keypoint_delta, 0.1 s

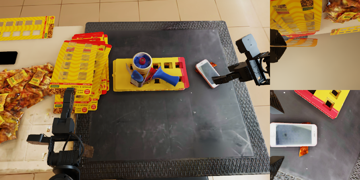R 382 682 362, -23 91 35, 84 0 54, 92. L -249 622 257, -3 12 99, 12 -99 12, 2. Camera 749, 0 92 39, 100 0 0

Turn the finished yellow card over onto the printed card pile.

R500500500496500498504501502 L492519515509502499514494500
